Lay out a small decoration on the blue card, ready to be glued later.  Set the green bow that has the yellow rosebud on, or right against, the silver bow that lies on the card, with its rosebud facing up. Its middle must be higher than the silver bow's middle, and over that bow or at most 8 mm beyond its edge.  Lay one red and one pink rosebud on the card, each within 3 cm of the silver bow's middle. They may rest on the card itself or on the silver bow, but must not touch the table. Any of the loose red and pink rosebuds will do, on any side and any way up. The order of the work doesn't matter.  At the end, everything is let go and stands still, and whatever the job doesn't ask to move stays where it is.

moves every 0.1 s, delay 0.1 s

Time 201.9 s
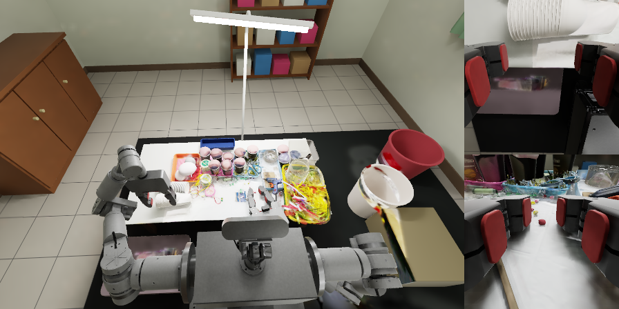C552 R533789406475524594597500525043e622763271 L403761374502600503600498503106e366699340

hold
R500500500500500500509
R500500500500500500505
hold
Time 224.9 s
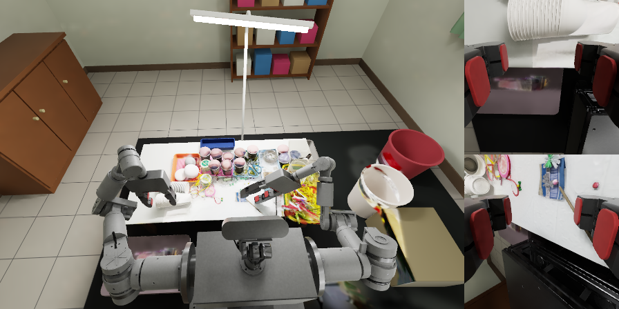C552 R523776388429570497570571504106e610741339 L403761374502600503600498503106e366699341

hold
hold
L514485508500500496500
L528471516500500492500
L525478514500500494500e501474505
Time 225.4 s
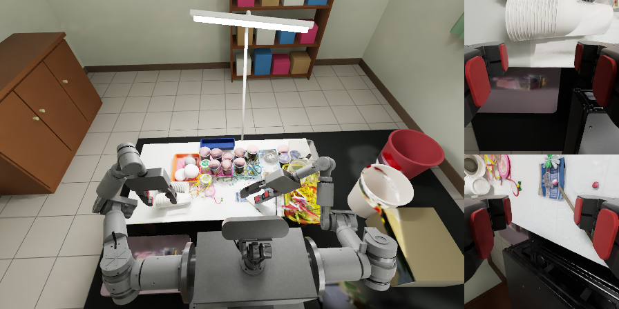C552 R523776388429570497570571504106e610741339 L407755377506600503600493503106e367696342

L515490508500500497500e495480500
L511493506500500497500
L511493505
L512493505500500498500
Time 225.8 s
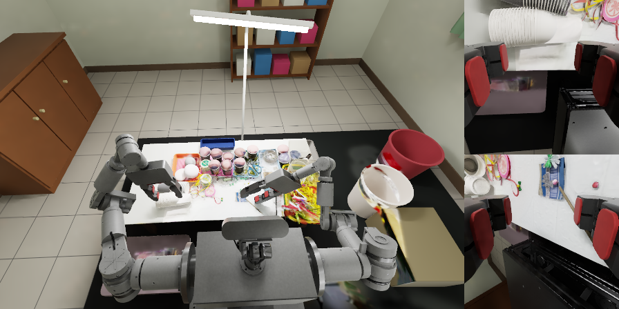C552 R523776388429570497570571504106e610741339 L413752380511599503599489503106e368689343

L512494505500500497500
L512494505500500497500
L508496503e500494500
L509497503500501498500e500495501
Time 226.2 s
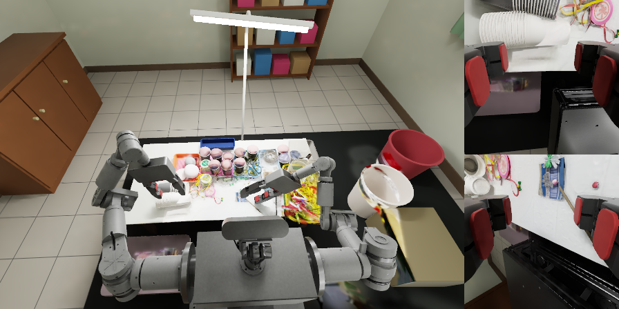C552 R523776388429570497570571504106e610741339 L418749383515599503599485503106e370688345

L512496505
L512496505500500498500
L513496505500500497500
L513496505500500497500
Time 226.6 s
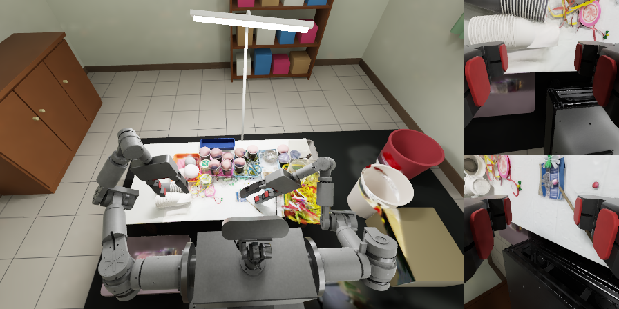C552 R523776388429570497570571504106e610741339 L423748384518598502598482503106e371686346

L513496505
L513496505500500498500
L509497503
L509498503500500498500
